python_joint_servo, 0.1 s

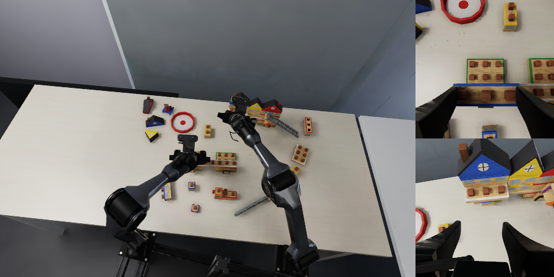R joints 39 133 -122 -25 54 54, 533 -38 167, 65 -3 -76, -18 -98 -12, 59. L joints -39 89 -60 24 40 -53, 343 139 123, 51 3 -86, 6 -100 0, 77. Camera -120 43 1056, 51 3 -86, 10 -99 3
right.servo_j([0.683, 2.324, -2.135, -0.428, 0.936, 0.943])
right.gripper.move(0.059)
left.servo_j([-0.684, 1.558, -1.054, 0.412, 0.705, -0.919])
left.gripper.move(0.077)

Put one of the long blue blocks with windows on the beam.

left.servo_j([-0.683, 1.560, -1.049, 0.410, 0.707, -0.922])
left.gripper.move(0.066)
